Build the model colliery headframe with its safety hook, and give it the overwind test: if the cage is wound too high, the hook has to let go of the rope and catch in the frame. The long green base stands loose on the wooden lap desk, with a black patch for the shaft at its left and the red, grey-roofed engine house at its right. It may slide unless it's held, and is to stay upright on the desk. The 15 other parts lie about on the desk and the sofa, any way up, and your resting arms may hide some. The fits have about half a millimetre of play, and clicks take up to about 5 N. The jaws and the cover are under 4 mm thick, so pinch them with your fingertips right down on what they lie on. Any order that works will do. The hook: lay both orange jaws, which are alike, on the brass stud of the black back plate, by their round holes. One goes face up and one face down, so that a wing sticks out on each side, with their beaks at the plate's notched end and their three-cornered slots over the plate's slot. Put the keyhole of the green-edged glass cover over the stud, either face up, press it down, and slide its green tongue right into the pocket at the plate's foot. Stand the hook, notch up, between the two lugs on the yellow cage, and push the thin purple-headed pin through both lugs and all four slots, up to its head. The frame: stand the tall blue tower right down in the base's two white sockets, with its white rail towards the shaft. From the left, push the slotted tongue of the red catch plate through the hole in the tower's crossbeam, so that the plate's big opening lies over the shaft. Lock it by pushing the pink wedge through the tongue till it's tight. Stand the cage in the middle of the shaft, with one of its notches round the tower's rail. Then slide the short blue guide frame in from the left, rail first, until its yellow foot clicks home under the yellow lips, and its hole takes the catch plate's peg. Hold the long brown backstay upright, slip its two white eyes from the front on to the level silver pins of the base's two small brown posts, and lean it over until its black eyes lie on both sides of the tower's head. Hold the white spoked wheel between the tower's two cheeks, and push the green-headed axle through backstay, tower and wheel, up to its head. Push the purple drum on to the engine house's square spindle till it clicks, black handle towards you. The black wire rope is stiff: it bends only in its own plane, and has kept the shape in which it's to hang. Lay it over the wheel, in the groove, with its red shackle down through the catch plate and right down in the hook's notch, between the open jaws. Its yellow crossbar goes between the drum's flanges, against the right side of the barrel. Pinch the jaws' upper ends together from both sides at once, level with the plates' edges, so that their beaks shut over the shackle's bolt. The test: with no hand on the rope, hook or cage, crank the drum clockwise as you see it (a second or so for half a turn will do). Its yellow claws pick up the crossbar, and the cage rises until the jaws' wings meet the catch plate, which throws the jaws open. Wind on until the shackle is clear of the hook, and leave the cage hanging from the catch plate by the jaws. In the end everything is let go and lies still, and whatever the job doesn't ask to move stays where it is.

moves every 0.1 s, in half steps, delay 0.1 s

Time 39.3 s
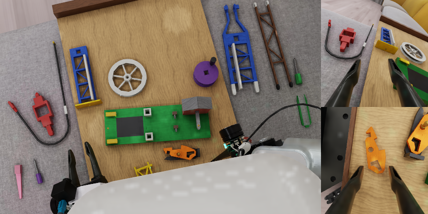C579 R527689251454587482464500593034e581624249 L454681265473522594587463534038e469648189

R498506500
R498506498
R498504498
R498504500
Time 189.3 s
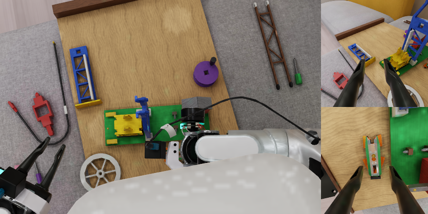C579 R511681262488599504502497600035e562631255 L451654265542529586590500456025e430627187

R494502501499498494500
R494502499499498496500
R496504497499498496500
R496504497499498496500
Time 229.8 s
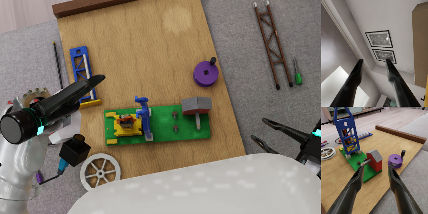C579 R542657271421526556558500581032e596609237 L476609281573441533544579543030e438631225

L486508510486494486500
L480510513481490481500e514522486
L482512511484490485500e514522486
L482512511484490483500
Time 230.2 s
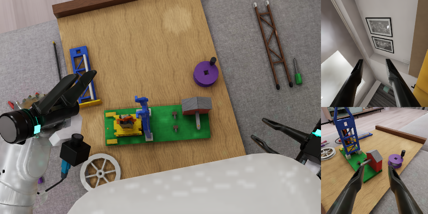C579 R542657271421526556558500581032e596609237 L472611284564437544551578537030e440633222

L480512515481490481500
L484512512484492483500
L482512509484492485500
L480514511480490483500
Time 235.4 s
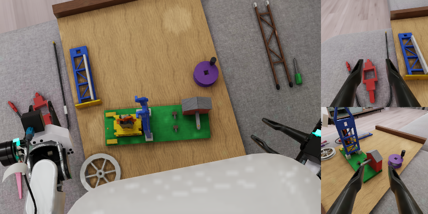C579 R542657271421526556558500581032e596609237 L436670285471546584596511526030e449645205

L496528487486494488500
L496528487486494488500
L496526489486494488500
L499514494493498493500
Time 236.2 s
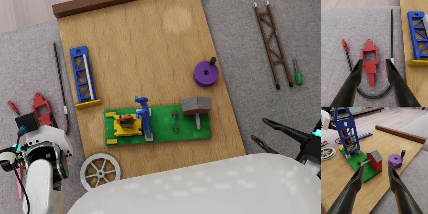C579 R542657271421526556558500581032e596609237 L435680281473563573595503532030e449645205

L499514496493498493500
L499512496495498493500
L498508498495498495500
L498508498495498495500
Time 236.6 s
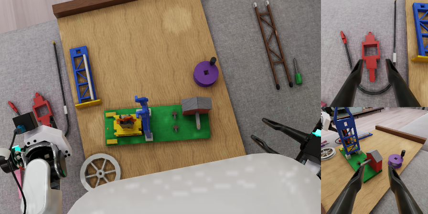C579 R542657271421526556558500581032e596609237 L434682279475568569594500534030e449645205

L498508498495498495500
L499510496497498495500
L498508498496498497500
L500508498496498497500
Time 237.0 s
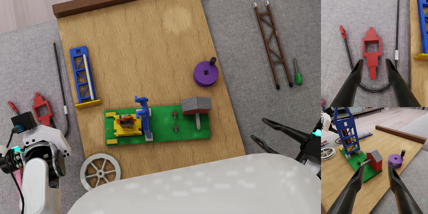C579 R542657271421526556558500581032e596609237 L434684278476571566593498536030e449645206

L500506498496498497500
L500504498497498495500
L498504500
L498504500498500498500
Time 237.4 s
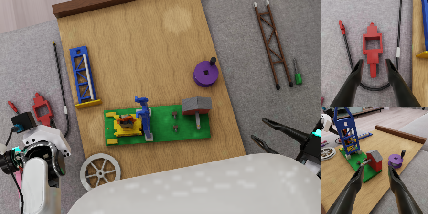C579 R542657271421526556558500581032e596609237 L434686278476573564593497537030e450645206

L500504498
L500504498496500497500
L498504498
L498504500498498498500
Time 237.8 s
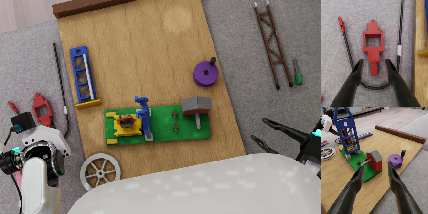C579 R542657271421526556558500581032e596609237 L434687277477575562593497538030e450645207

L498504500
L500504500498498498500
L500504498496498497500
L498504498
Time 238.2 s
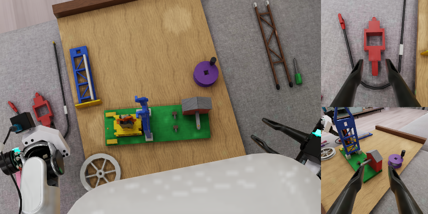C579 R542657271421526556558500581032e596609237 L433688277478576561592496539030e450645207

hold
hold
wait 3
L500502502500500498500
L499504504
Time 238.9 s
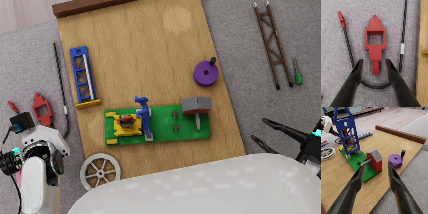C579 R542657271421526556558500581032e596609237 L433688277478577560592496539030e450645207

L501504504
L502504502
L502504502
L502506502
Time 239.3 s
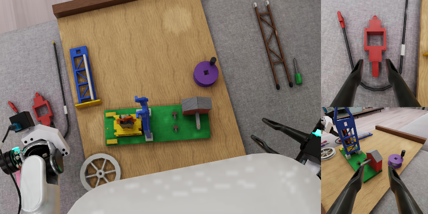C579 R542657271421526556558500581032e596609237 L433689277478577560592495540030e450645208

L502506502
L502506502
L501506504
L501506504
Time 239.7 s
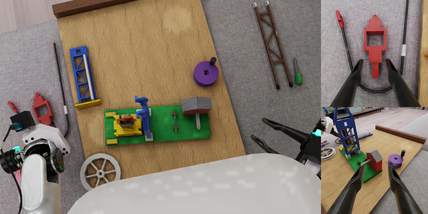C579 R542657271421526556558500581032e596609237 L433690278478577560592495540030e450645209

L502504502
L502504502
L500506502
L500506502
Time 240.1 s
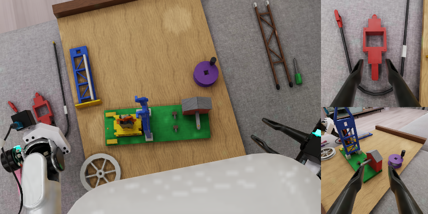C579 R542657271421526556558500581032e596609237 L433691278478577560592495540030e450645210

L502506502
L501506504
L501506504
L500504502
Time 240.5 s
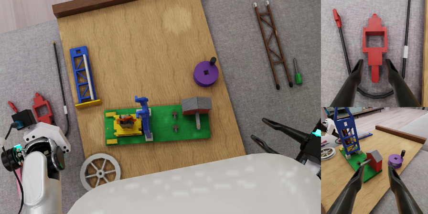C579 R542657271421526556558500581032e596609237 L433692279478577560592495540030e451644211

L500504502
L500506502
L502506502
L502506502
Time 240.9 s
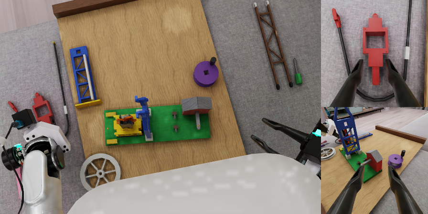C579 R542657271421526556558500581032e596609237 L432693279478577560592495540030e451644212

L501504504
L501504504
L502506502
L502504500498502500469
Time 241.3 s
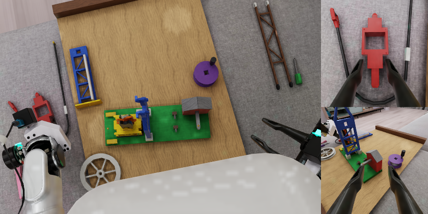C579 R542657271421526556558500581032e596609237 L432694280478577560592495540030e451644213

L502502500498502500469
L500500502500500500481
L500500500500500500481
L500500500500500500481
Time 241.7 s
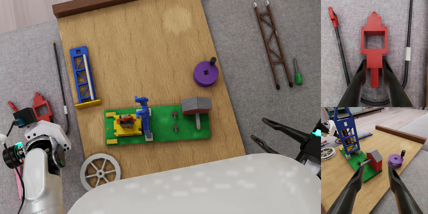C579 R542657271421526556558500581032e596609237 L432694280479577560592495539020e451644214

hold
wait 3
L500486500
L500472500
L504448484
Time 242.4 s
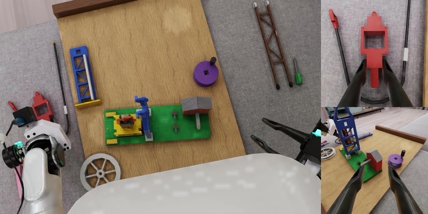C579 R542657271421526556558500581032e596609237 L433692280479577560592495539020e451644212

L509430469
L506458477
L499490492
hold
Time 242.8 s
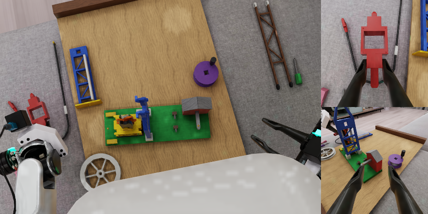C579 R542657271421526556558500581032e596609237 L434683276479577560592495539020e448644205

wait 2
L501498496500504500490e497500495
L505494491501512504490e494498485
L515490480503522509490e490496470
L527488470502534510490e484492459
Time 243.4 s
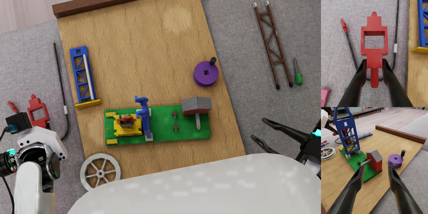C579 R542657271421526556558500581032e596609237 L435682275481576562594497533020e447644203

L538486459500544510490e481486451
L552482451500552512490e478482444
L567480441499558510490e478474442
L581478429497562508490e476468442
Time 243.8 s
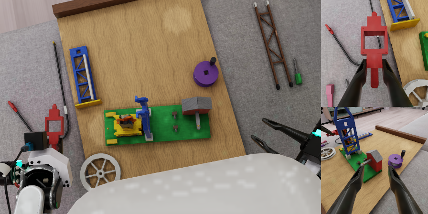C579 R542657271421526556558500581032e596609237 L444678267497574567600504500020e443641192

L589476420495566505490e478464444
L591476417494566499490e479462452
L588474414492560497490e480460461
L581472417493554495490e483462467
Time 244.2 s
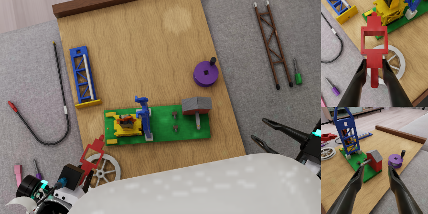C579 R542657271421526556558500581032e596609237 L463672251526576559589505454020e439633182

L568472427495546493490e485468476
L551476445497534493490e489474482
L529486466497520495490e493486491
L512494486498508498490e499494496
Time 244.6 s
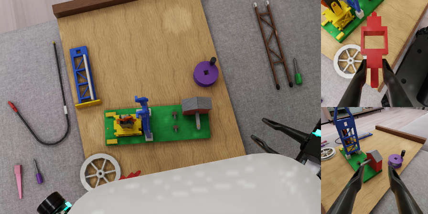C579 R542657271421526556558500581032e596609237 L476667237545576546572500430020e436627177

L503498496
hold
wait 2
L498510502e502504500
L495532505500498500490e510514503
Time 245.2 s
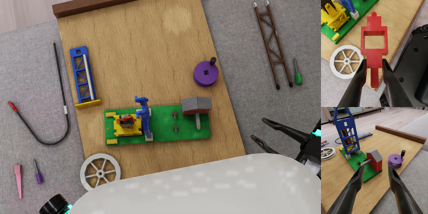C579 R542657271421526556558500581032e596609237 L476667236546576545570500429020e436627177

L493558509502496500490e518524505
L497574506e523530508
L502576498e525530510
L509566493498504500490e523526511
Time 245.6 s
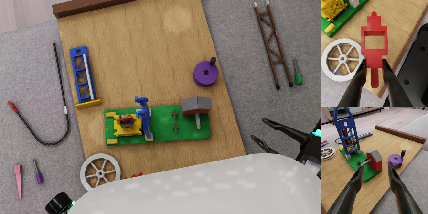C579 R542657271421526556558500581032e596609237 L475679237545576547571501430020e439631178

L509542493e515518508
L506516499e508508503
L502504500
hold
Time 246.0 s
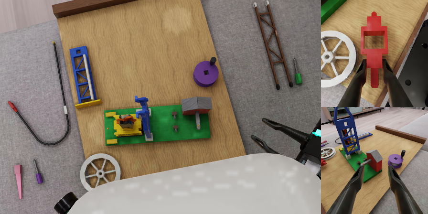C579 R542657271421526556558500581032e596609237 L476686236546576545570500429020e442635179

hold
hold
L500502500
L502506500
L502506500
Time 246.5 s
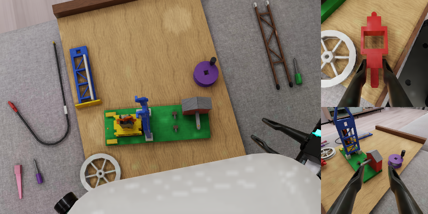C579 R542657271421526556558500581032e596609237 L476687236546576545570500428020e442635179

L500504500
L500504500
L500506500
L500506500
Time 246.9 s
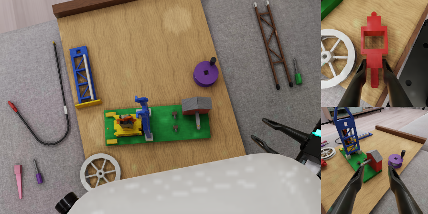C579 R542657271421526556558500581032e596609237 L476688236546576545570500428020e442635179

L500506500
L500506500
L500506500
L500504500
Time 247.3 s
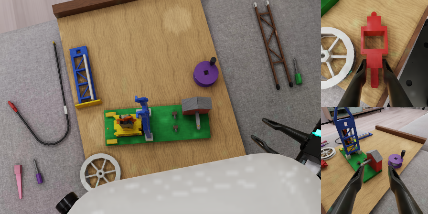C579 R542657271421526556558500581032e596609237 L476689236546576545570500428020e443636180

L502504500
L502506500
L500506500
hold
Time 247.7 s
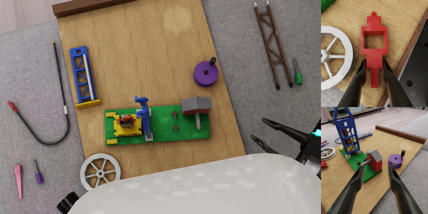C579 R542657271421526556558500581032e596609237 L477690236546576545570500428020e443636180

hold
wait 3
L500500500498500500514
L500500500498500500509
L500500500500500500507
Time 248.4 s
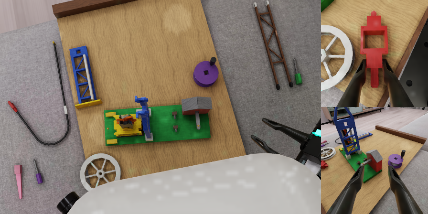C579 R542657271421526556558500581032e596609237 L476690236546576545570500428025e443636180

hold
hold
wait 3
L498496498
L496492497
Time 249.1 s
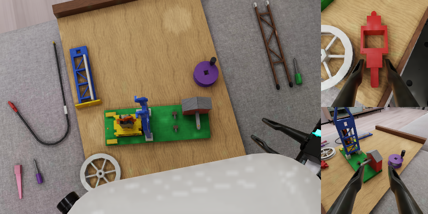C579 R542657271421526556558500581032e596609237 L477690236546576545570500428029e443636180

L485474492
L474456486
L450448495
L432446506
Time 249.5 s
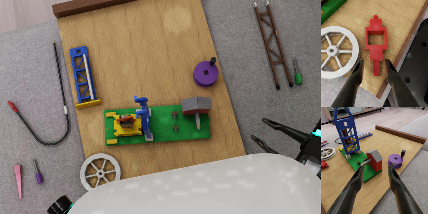C579 R542657271421526556558500581032e596609237 L472683235547576545570499429029e439631178

L457468506
L488492500
hold
hold
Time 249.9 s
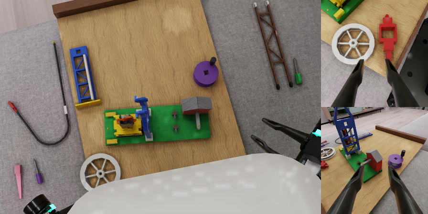C579 R542657271421526556558500581032e596609237 L465678236546576545570500429029e434626178

hold
L493500503502498500500e500500500
L478506515504492503500e504506501
L453514529507482505500e510514503
L433516543512474504500e515522506
L416518546514466504500e519528507
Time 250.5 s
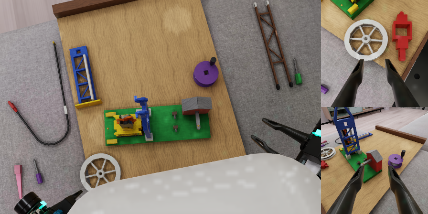C579 R542657271421526556558500581032e596609237 L459680240540575552576504435029e435628178

L404518544516460504500e523530511
L399518537514456500500e524532514
L399518527515452496500e526532518
L407520514513450492500e528532518
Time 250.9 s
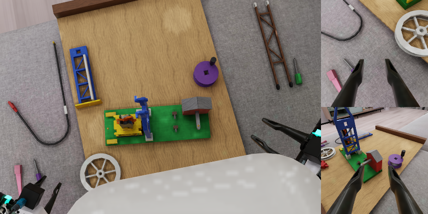C579 R542657271421526556558500581032e596609237 L438684248521570569592510461029e440634181

L419524500512452490500e527530520
L434526492512456488500e525526520
L449526488510462485500e523522522
L466524487508468487500e519518519
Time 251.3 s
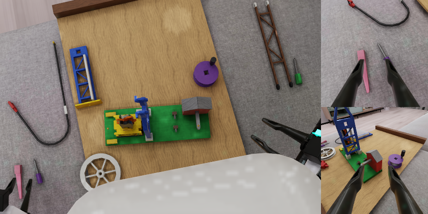C579 R542657271421526556558500581032e596609237 L422689247502562578600504495029e445639184

L479520489506476489500e516514513
L491514493503486492500e509508507
L496504497502494498500e504504503
hold
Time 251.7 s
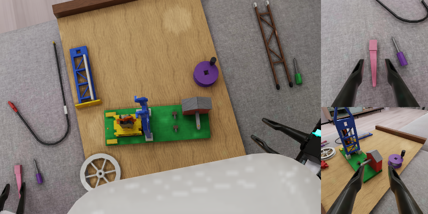C579 R542657271421526556558500581032e596609237 L418692245494560580600497509029e448642187

hold
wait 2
L500502502502502498494
L500504502505502497494
L500504502505504497500
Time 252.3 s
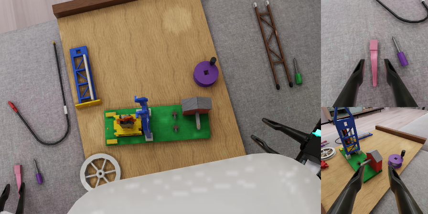C579 R542657271421526556558500581032e596609237 L418693245494559581600497509025e448642188

L500504502
L499504504503502496500
L500504502505504497500e480492509
L498504502505504497500e478490511
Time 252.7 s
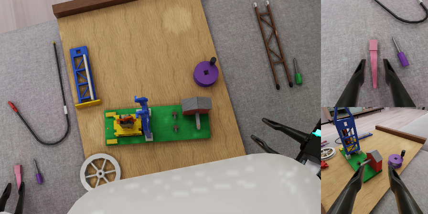C579 R542657271421526556558500581032e596609237 L418693246497556583600494507023e446642190

L496506501502504498500
L499504504505504497500
L499504504505504497500
hold
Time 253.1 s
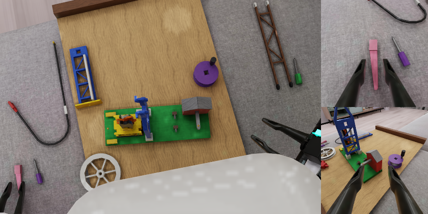C579 R542657271421526556558500581032e596609237 L418694246500554584600492505023e444641192

L498502502
L500504502
L499504504
L499502504502500498500e488494512
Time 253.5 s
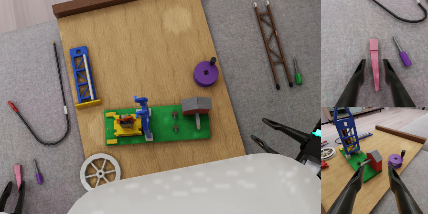C579 R542657271421526556558500581032e596609237 L417695246501554584600492504023e443641194

L501502504e488494510
L498504502
L497504504
L499502504
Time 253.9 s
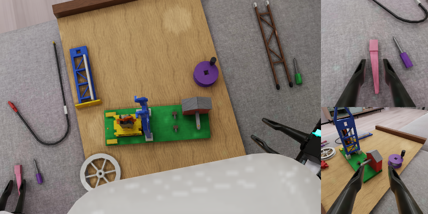C579 R542657271421526556558500581032e596609237 L417696247501553585600491504023e442641196

L501502504
hold
L499504504
L499504504
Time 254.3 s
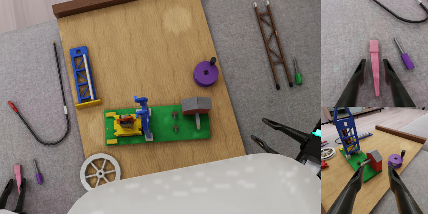C579 R542657271421526556558500581032e596609237 L417696248501553585600491504023e442641198

L501502504
L501504504
L502504502
L500500502500502500477
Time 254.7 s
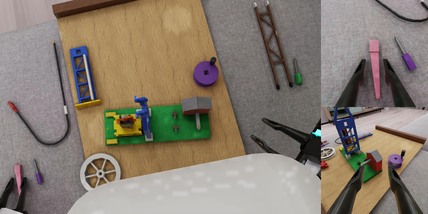C579 R542657271421526556558500581032e596609237 L417697248501553585600491504023e442641200

L500500500500502500477
L498498500500500500489
L500500500500500498489
L498500500502500500489
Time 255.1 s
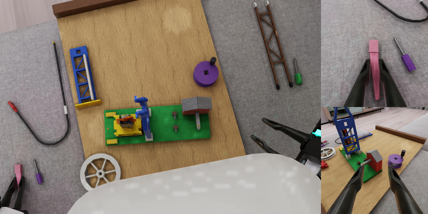C579 R542657271421526556558500581032e596609237 L418697248502553585600491503011e442641201

hold
hold
hold
hold
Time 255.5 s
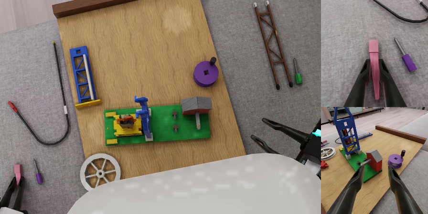C579 R542657271421526556558500581032e596609237 L418697249502552585600491503011e442641202

hold
hold
hold
R500476500 L500486500
